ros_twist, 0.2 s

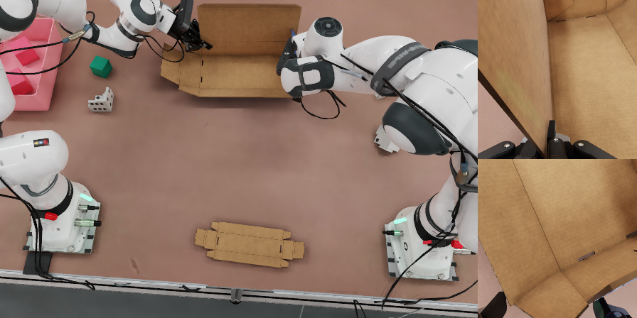R 449 -170 56, 14 4 -99, 94 -31 13, 89. L 604 158 51, 1 -76 -65, -100 1 -3, 5. Camera -302 3 1166, 39 1 -92, 7 -100 2

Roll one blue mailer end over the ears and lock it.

right_twist: {linear: {x: 0.023, y: -0.005, z: 0.018}, angular: {x: -0.01, y: -0.16, z: 0.01}}
right_gripper: {position: 0.089}
left_twist: {linear: {x: 0.002, y: 0.001, z: -0.001}, angular: {x: -0.03, y: 0.02, z: 0.00}}
left_gripper: {position: 0.000}
